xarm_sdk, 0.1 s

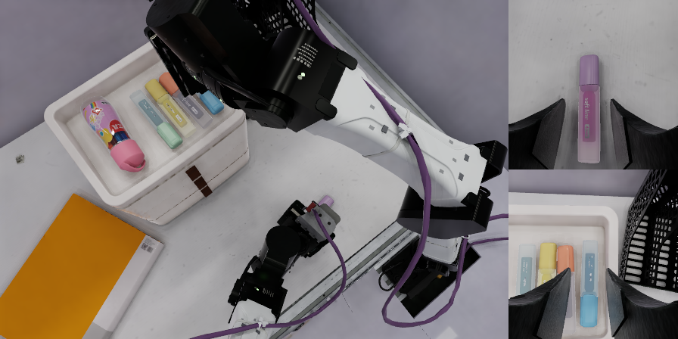R 508 -93 328, 87 2 -49, 2 -100 0, 36. L 210 -154 35, 15 -90 -41, -99 -16 -1, 48. Camera 211 0 753, 22 -16 -96, -60 -80 -1
right.set_servo_cartesian([508.3, -92.9, 328.4, 179.5, -60.6, 1.7])
right.set_gripper_position(373)
left.set_servo_cartesian([209.8, -154.5, 34.7, -179.1, -66.0, -81.8])
left.set_gripper_position(500)

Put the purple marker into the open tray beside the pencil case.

right.set_servo_cartesian([508.0, -94.5, 328.0, 177.6, -60.6, 3.2])
left.set_servo_cartesian([207.7, -148.4, 21.1, -179.6, -65.3, -80.4])
left.set_gripper_position(498)
